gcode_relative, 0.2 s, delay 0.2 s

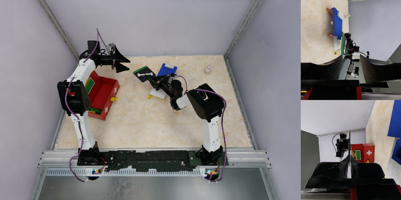R 440 9 155, 75 66 6, -9 20 -98, 4. L 484 133 219, 23 -94 -25, 1 -25 97, 59. Camera -107 -19 862, 48 3 -88, 0 -100 -3

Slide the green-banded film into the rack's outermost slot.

T1 G91 G1 X-0.6 Y2.1 Z-4.2 A-0.6 B1.0 C0.7 S0.0
T2 G91 G1 X0.0 Y0.0 Z0.0 A0.0 B0.0 C0.0 S59.7
